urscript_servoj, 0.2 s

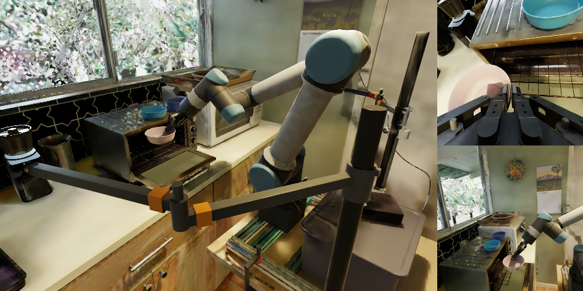R joints -175 -110 140 -160 -71 3, 399 252 264, 58 38 -72, 25 -92 -29, 6. Camera -422 823 642, 63 -65 -42, -72 -69 0
servoj([-3.0492, -1.9271, 2.4402, -2.7855, -1.2376, 0.0543])
rq_move(237)

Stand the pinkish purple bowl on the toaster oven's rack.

servoj([-3.1738, -1.8262, 2.4543, -2.8765, -1.1711, -0.0235])
rq_move(255)
